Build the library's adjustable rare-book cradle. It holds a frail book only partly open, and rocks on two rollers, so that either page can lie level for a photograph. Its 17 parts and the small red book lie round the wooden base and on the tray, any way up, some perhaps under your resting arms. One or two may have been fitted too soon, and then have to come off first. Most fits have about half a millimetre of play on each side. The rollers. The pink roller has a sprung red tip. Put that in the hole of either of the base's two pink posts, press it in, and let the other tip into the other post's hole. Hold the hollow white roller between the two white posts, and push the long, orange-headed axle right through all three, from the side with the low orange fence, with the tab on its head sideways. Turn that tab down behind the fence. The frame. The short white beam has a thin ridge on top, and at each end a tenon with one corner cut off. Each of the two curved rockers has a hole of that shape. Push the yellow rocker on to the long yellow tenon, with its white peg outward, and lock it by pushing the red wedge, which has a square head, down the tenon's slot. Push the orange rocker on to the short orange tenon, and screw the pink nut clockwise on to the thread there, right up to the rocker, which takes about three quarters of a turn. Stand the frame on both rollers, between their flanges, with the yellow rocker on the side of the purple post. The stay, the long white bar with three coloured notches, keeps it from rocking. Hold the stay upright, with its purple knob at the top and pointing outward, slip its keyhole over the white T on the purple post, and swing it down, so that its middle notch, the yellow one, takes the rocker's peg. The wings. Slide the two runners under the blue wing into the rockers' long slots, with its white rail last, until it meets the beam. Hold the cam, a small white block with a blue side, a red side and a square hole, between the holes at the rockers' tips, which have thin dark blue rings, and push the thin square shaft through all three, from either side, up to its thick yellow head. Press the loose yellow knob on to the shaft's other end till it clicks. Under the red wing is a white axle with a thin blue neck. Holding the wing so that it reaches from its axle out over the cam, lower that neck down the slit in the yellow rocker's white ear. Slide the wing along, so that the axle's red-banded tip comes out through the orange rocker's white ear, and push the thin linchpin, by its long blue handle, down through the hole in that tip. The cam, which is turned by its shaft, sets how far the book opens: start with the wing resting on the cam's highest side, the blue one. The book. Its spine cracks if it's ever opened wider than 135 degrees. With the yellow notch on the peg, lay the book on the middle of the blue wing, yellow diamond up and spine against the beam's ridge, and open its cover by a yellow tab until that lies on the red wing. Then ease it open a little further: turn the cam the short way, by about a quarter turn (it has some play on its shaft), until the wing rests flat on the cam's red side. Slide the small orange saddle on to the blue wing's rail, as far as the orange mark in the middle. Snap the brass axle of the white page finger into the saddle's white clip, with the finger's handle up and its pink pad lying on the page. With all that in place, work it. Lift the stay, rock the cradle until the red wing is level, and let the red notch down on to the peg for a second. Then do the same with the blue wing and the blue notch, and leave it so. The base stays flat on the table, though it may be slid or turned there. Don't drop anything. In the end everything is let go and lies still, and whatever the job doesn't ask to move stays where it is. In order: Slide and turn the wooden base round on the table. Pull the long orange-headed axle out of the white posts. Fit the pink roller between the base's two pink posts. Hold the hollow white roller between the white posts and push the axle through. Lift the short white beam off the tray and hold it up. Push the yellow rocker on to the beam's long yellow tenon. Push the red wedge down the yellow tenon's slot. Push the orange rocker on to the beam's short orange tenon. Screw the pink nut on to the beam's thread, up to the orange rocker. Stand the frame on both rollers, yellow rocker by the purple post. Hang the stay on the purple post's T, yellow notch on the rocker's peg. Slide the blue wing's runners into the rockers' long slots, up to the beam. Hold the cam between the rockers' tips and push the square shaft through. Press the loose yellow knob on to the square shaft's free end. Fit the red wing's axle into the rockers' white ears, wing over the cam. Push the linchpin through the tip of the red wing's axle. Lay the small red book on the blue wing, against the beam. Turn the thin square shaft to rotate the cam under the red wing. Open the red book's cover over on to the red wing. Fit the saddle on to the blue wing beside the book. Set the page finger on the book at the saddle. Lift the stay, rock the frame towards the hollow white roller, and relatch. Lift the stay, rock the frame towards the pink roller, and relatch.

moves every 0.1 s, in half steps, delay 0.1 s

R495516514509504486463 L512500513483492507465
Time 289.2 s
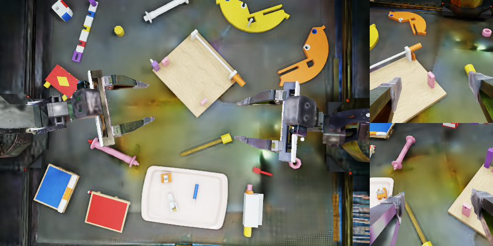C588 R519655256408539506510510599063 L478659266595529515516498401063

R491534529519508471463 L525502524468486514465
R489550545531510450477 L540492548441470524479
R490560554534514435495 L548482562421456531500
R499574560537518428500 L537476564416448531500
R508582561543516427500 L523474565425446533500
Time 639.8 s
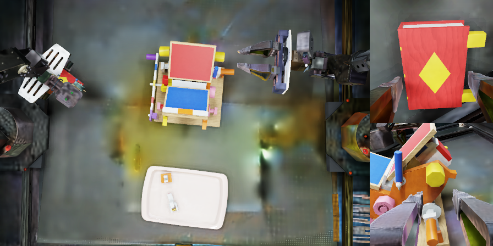C588 R524680295401500511510518598028 L410707287499600498439498421062

hold
L499500498501502502460
L499500498501500502460
L502500499500500500460
L502500499500500500460
L502500499500500500460
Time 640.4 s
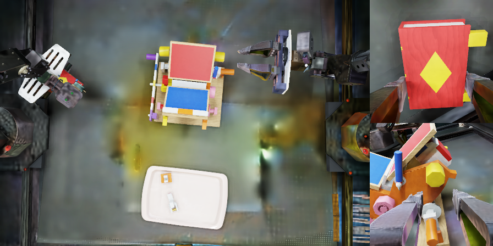C588 R524680295401500511510518598028 L410707287499600498439498421052

hold
hold
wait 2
L501470502
L507440502
L551412512490486497490
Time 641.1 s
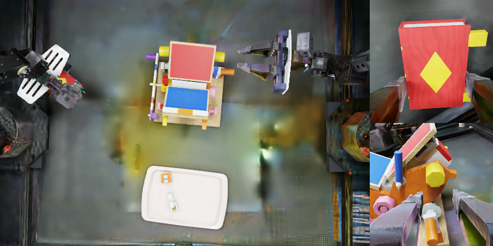C588 R524680295401500511510518598028 L409704286498600498439497421052

L594398520482472496490
L626402517475464496490
L641410511473464497490
L649420500472466498490
L650424492470470500490
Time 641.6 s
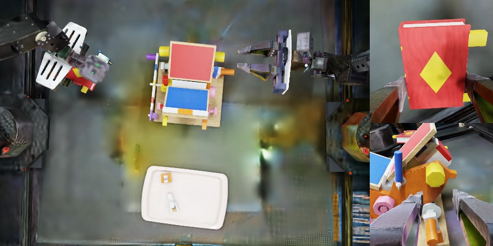C588 R524680295401500511510518598028 L428688288500599483457485411052

L647428481470474502490
L646430475470476502490
L640434472471480504490
L634438469472484506490
L625446468476490505490
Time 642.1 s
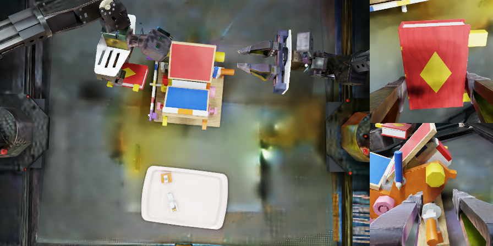C588 R524680295401500511510518598028 L462674283500591458482459411052

L618450468479492505490
L610460474485496503490
L603466479488500501490
L590484474492502499490
L578500468493502498490
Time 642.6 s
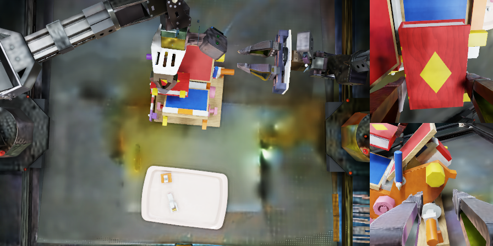C588 R524680295401500511510518598028 L486670277495584446492445417052

L548508470
L521506475500502493490
L509490489501500492490
L503482498500500493490
L503474500501502492490
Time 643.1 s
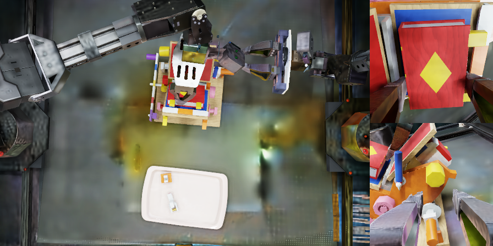C588 R524680295401500511510518598028 L493676272493582443493443418052

L503474500501502492490
L504474502501502492490
L504474502501502492490
L503474500502500493490
L503476500501500494490
L501484502
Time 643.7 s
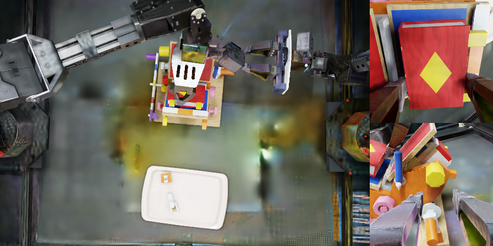C588 R524680295401500511510518598028 L493675272494582444492443418052

L502492503
L504492502
L501496502
hold
hold
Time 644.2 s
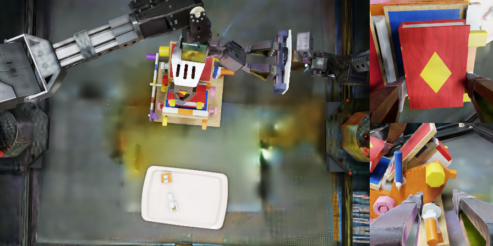C588 R524680295401500511510518598028 L493673272495583444490444418052

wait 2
L499506498
L500510500499500498490
L498514494
L497514490
L497514490
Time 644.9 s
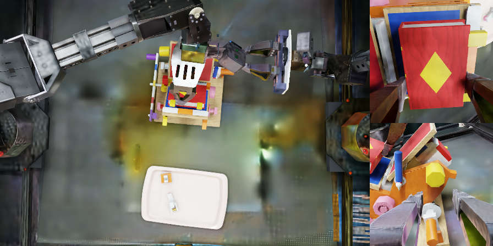C588 R524680295401500511510518598028 L493674271496582444490443418052

L497512492
L497510492
L499508491
L499508491
L498506494
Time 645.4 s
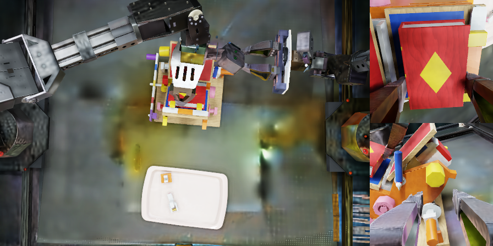C588 R524680295401500511510518598028 L493675271496582444490443418052

L497504492
L498504494
L498502494
L498504497
hold
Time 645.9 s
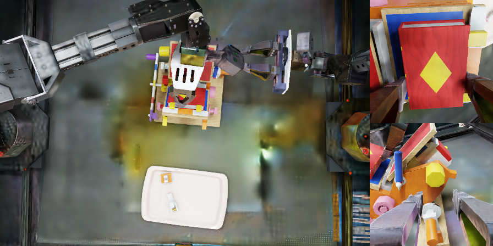C588 R524680295401500511510518598028 L493676270496582443490443418052

hold
hold
L500500500500500500514
L500500500500500500507
L500500500500500500505
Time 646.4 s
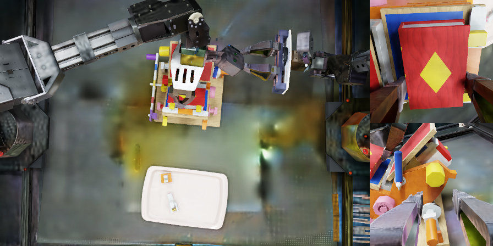C588 R524680295401500511510518598028 L493676270496582443490443418056

hold
hold
hold
R510502497496500501506 L499480513
R522502496494498502506 L501462524
R515504497493498500500 L469424515507508500500
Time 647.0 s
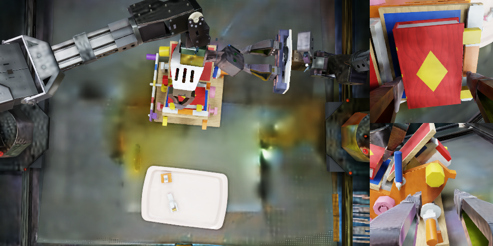C588 R525680295401499510510518598032 L493674270495582443489443419059

R501504494490498500500 L437402502514516502500
R489506488493498500500 L404402481528528504500
R483506490 L387422461535540507500
R485508489 L410474462547556510500
R491506494 L433514472557566513500
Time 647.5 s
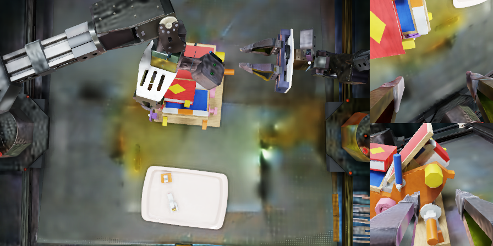C588 R525680296401499511510522597033 L476656268484590460473457414059

R494506495 L466542488561572515500
R495504496 L487546499561574512500
R496504495 L510540503561574512500
R496504495 L524532505560574511500
R496504495 L536522498560576511500
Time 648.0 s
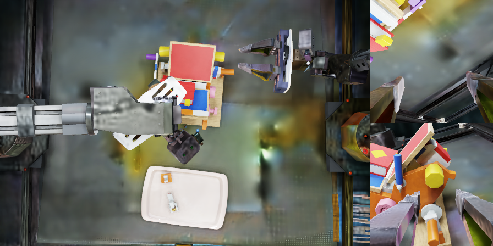C588 R524680295401499511510522597033 L471661264470594516428489432059

R496504495 L545518494560578511500
R498502497 L554508483560578511500
L560500474558578512500
L560498474555572511500
L558500475551564509500
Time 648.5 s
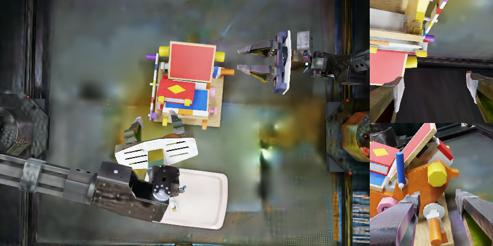C588 R524680295400499510509523597033 L481661259491575565401501485059

L541514502535538507500
L525526524520518503500
L515524531511504502500
L509516526508500501500
L505512516507500502500
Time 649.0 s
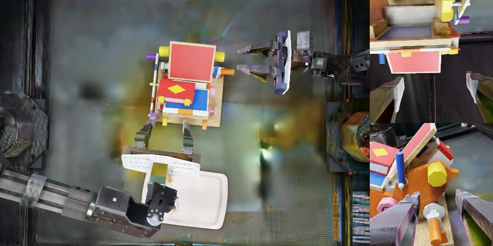C588 R524680295400499510509523597033 L487663258507564577400500509059

L504512512505498504500
L504510512507498502500
L504510512
L504506512
L503504508
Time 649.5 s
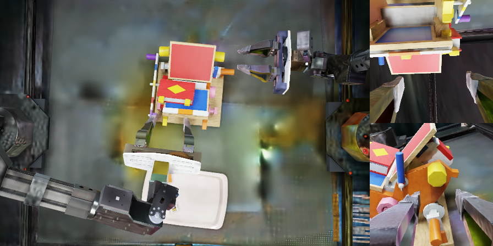C588 R524680295400499510509523597033 L487664259507562578400498510059

hold
hold
hold
hold
hold
R488502504497500500500 L485506511500502497463
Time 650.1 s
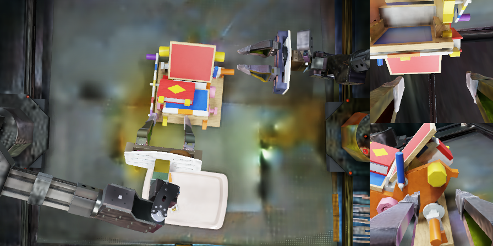C588 R524680295400499510509523597033 L487664260506561579400498509059

R475502506 L469512522501504494463
R465500506 L464514532501504494478
R461500504 L466514535501504494500
R464502504 L480516530
R468502506 L492514526
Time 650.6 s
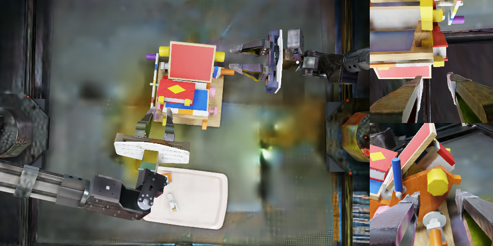C588 R518680295400499510509524597033 L482668265509560580401501510023

R472500506 L498514524
R473498507 L498510521
R476500505 L500510517
R479500505 L499508516
R482500503 L498508511
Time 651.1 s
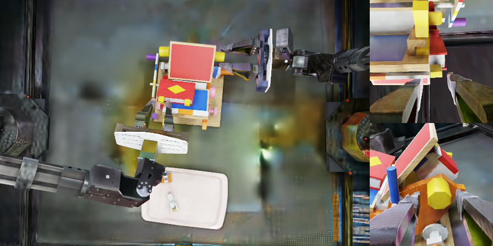C588 R513681296400500510509524597033 L482671270510560579401502511023

R485498503 L497508510
R490498503 L496506505
R494498505 L497506502
R495498504 L497504502
R497500502 L497504502
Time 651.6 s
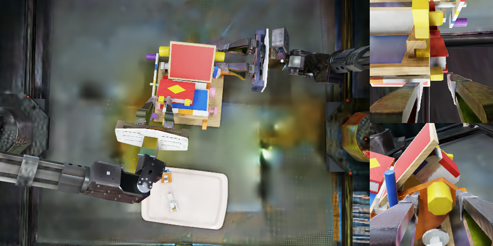C588 R511681296400500510509524597033 L482671271510560579401502511023

R497500502 L497504500
R497498502 L496504501
R497498502 L497504500
hold
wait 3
R500498500498500501466 L500502497498500501477
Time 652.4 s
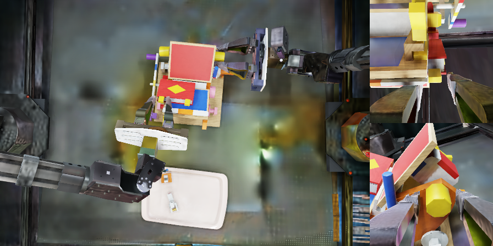C588 R511681296400499510509524597033 L482672271510560579401501511023

R500498500498500501466 L499502496500500503477
R500500500500500500478 L500502497501500502489
R500500500500500500478 L500502497500500500489
R500500500500500500478 L500502497500500500489
L502502496
hold
L500502497
L500502497
hold
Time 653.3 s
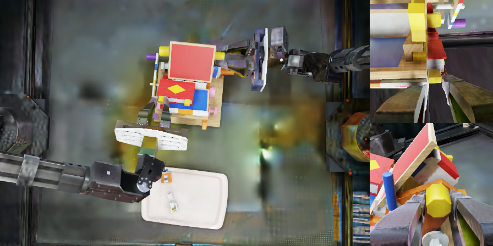C588 R511681296400499510509524597022 L482672271509560580401501511012

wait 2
L506500498
L509498496500498503490
L519496496
L524496495500496503490
L519496496
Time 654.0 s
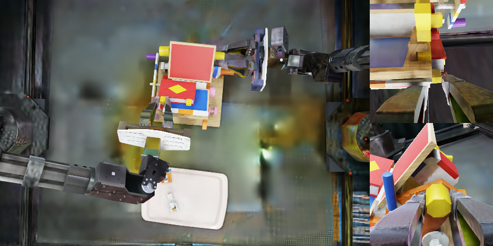C588 R511680296400499510509524597022 L483672271507560580400500509012

L518496497
L518496497
L518496497
L519496499
L519498499
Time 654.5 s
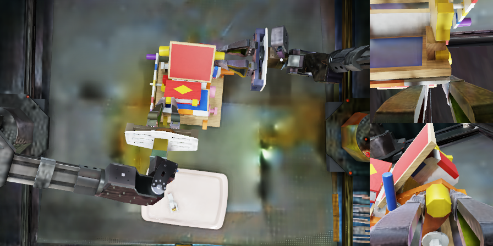C588 R511680296400499510509524597022 L486672271505560580400499507012

L516498498
L513498498
L510498497
L506498498
L506498498
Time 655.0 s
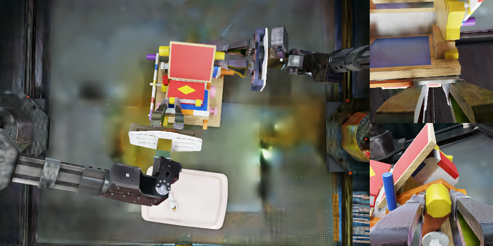C588 R511680296400499510509524597022 L488672271505559580400498508012

L506498498
L506498498
hold
hold
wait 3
L499492508480500503490
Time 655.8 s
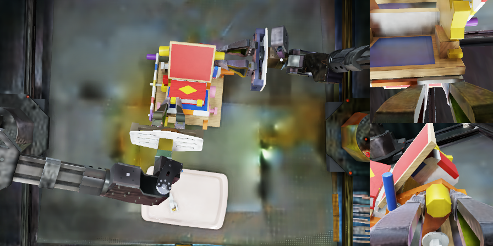C588 R511680296400499510509524597022 L488672271506560580400499508012

L501484514459500505490
L500478520446500505490
L501476522444500501490
L499480523442498502490
L501480524442498502490
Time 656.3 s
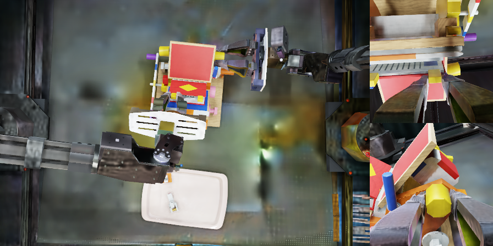C588 R511681296400499510509524597022 L489669273504582557401497510012

L500486527442498502490
L502488526444498504490
L500492527444498504490
L501494529444498504490
L501498529442498505490
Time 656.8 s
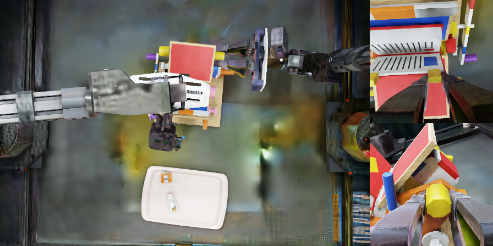C588 R511681296400499510509524597022 L489666278500599517401498511012

L500502527442498505490
L500504527442498505490
L500508527443498507490
L502510526443500507490
L501512524443500507490
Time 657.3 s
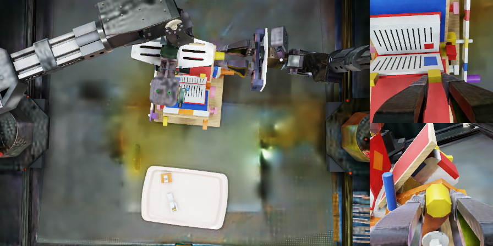C588 R511681296400499510509524597022 L490666284497597474401500512012

L501514522443500507490
L501518522441500508490
L501520519441502508490
L500520517443502507490
L500514507464502504490
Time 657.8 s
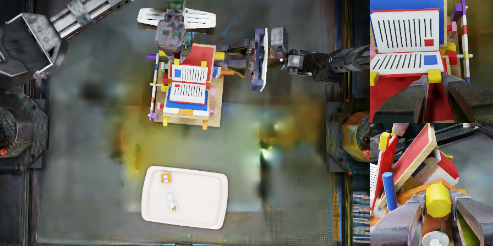C588 R511681296400499510509524597022 L490669290493576435401500511012

L499506498481502501490
L500498490494502502490
L499498488
L499496488
L499496488
